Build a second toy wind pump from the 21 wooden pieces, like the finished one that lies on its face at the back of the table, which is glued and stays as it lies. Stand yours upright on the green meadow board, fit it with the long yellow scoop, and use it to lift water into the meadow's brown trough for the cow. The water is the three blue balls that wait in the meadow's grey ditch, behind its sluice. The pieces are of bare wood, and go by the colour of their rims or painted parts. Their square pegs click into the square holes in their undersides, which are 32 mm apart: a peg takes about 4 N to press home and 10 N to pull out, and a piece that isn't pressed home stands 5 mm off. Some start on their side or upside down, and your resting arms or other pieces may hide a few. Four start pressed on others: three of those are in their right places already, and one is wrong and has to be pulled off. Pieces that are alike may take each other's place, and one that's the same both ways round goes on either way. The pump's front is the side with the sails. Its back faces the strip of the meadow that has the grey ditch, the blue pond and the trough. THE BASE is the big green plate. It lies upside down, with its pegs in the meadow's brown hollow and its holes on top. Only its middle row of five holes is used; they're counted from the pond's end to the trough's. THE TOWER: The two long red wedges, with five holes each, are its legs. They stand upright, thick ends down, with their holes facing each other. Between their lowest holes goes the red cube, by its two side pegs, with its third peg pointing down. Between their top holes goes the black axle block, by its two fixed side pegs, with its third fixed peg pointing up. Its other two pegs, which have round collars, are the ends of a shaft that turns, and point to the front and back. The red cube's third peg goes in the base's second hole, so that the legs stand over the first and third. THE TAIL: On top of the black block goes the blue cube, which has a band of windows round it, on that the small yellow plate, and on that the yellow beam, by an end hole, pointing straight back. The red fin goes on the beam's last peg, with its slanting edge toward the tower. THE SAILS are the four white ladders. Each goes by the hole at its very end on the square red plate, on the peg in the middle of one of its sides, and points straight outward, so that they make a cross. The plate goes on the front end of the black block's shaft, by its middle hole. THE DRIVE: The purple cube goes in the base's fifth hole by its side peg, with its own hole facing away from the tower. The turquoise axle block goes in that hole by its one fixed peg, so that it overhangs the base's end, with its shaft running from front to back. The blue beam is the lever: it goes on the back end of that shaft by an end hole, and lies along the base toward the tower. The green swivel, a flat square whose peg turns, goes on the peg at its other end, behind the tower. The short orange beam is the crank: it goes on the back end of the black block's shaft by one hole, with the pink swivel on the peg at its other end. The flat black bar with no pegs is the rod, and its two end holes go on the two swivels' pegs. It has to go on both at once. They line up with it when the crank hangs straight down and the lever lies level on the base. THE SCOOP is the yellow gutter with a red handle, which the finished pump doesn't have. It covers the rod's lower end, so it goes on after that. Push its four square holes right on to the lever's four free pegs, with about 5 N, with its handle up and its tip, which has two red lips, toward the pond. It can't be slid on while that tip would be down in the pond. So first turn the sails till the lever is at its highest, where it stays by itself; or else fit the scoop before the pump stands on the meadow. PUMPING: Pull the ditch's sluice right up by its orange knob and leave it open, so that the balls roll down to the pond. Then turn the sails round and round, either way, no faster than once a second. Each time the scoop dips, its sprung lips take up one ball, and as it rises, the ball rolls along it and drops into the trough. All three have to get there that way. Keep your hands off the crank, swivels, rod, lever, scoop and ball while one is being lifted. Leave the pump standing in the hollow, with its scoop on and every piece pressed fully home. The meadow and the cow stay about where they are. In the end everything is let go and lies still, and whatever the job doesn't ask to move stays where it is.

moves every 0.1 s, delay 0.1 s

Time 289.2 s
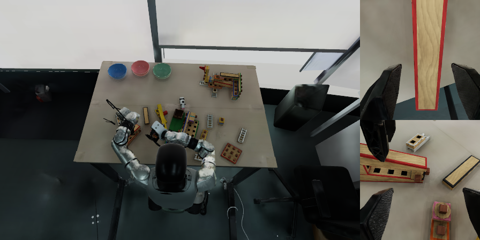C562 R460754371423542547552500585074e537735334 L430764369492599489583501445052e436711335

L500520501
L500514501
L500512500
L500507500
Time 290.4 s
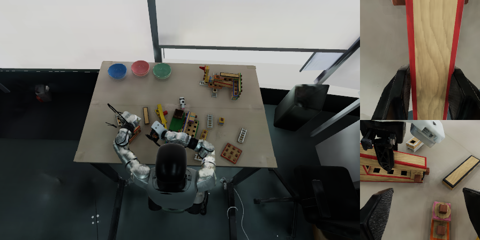C562 R460754371423542547552500585074e537735334 L430771369492599489583500445031e436715335

L500489500
L500481500
L498476500
L498483500
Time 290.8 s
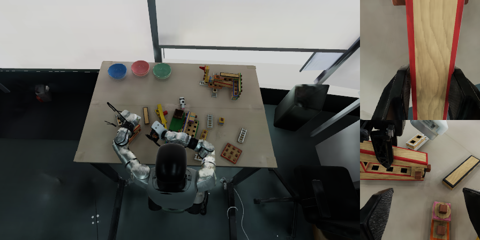C562 R460754371423542547552500585074e537735334 L431765369494599489583499445031e436712335

L497493499e501490500
L497498499e501494500
hold
L498500499
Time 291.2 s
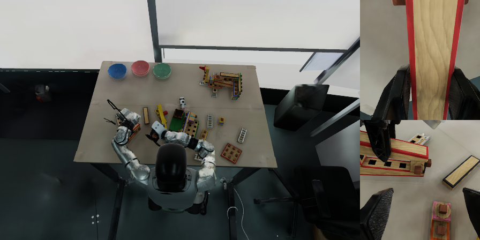C562 R460754371423542547552500585074e537735334 L431764369493599489583499445031e436710335

hold
hold
hold
hold
hold
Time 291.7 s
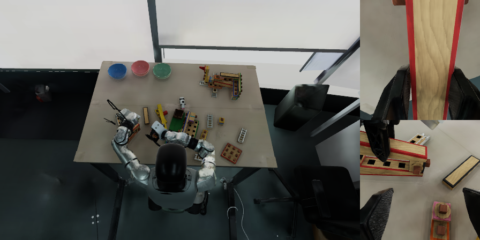C562 R460754371423542547552500585074e538735334 L430763369492599489583500445031e436709335

hold
R503501501
R507501503
R510502504499501500500
R511502504
R512502505498501500500
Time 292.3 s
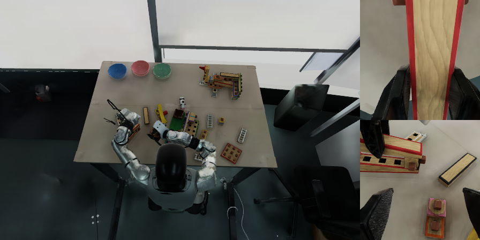C562 R463755373424543548553500585074e540735334 L430763369492599489583500445031e436709335

R514502505
R515502506498501500500
R516503505498502501500
R515502505
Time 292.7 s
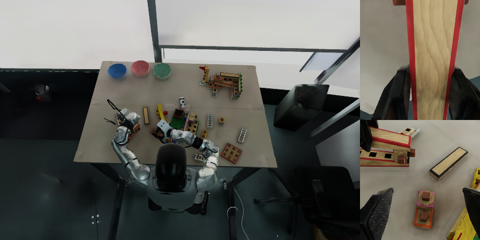C562 R469756375425545549555500583074e544735333 L430763369492599489583500445031e436709335

R515502505498501501500 Le503495501
R516501506498501500500 Le503494501
R517502505
R517503504498502500500 L499502499
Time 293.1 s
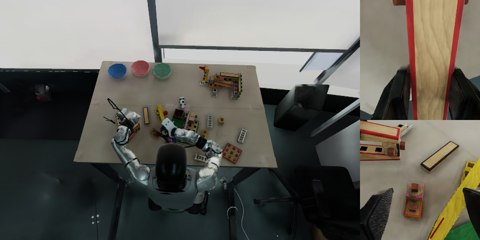C562 R475757378426546550557501582074e548734332 L430763369493599489583500445031e437708335

R516503504
R516502504498502500500 L507492512507498499490
R517502504 L515484523514497497490
R510501502 L514485520512497497490
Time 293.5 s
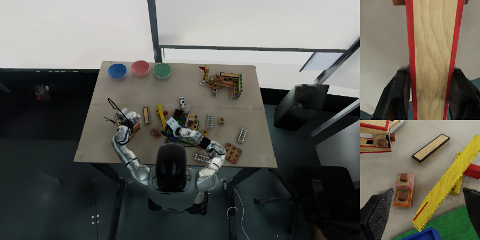C562 R482758379428547551559502581074e552734331 L432761372493600495584503446031e437707335

R511502501498501500500 L517484522514497496490
R513502502 L520481525517497496490
R511501502 L517484519514498496490
R511501502498501500500 L518485516515500495490
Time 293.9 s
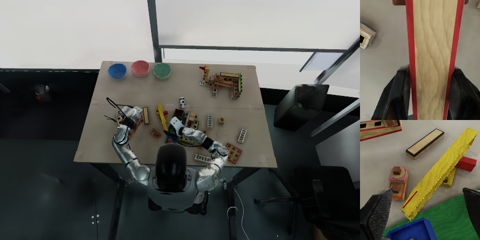C562 R486759380429549551559502580074e555733329 L438756379498599512587508451031e437707334

R514502502499502499500 L520484517518500495490
R518503503498502499500 L527482519522501493490
R518504501498502499500 L530480519523502492490
R518503501498502499500 L529478517524503492490e488509490
